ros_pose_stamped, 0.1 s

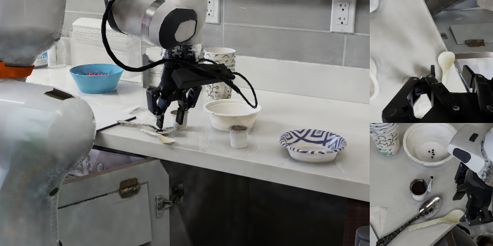R 610 120 58, 11 23 -97, -89 45 1, 53. Camera -520 -567 491, 82 47 -31, 50 -87 0
pose: {position: {x: 0.6095, y: 0.1198, z: 0.0580}, orientation: {x: -0.519, y: 0.845, z: 0.069, w: 0.106}}
gripper: {position: 0.0528}

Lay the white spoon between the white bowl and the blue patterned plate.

pose: {position: {x: 0.6096, y: 0.1256, z: 0.0241}, orientation: {x: -0.524, y: 0.842, z: 0.071, w: 0.111}}
gripper: {position: 0.0530}
